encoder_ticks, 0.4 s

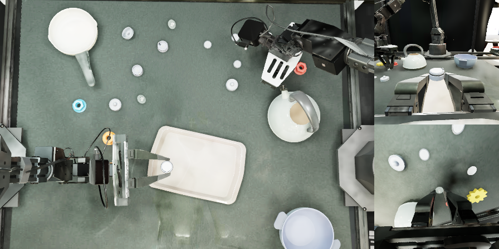R joints -44 12 28 -1 49 -14, 242 -225 14, 0 0 -100, 87 -49 0, 18. L joints -2 27 59 -1 -90 1, 1 42 96, 1 -100 8, -100 -1 0, 24. Camera 7 17 856, 11 -3 -99, 0 -100 3
1547,2186,2369,2033,2601,1889,18,2028,2359,2723,2035,1028,2059,24

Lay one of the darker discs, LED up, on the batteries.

1547,2188,2371,2033,2594,1889,18,2028,2359,2723,2035,1028,2059,15
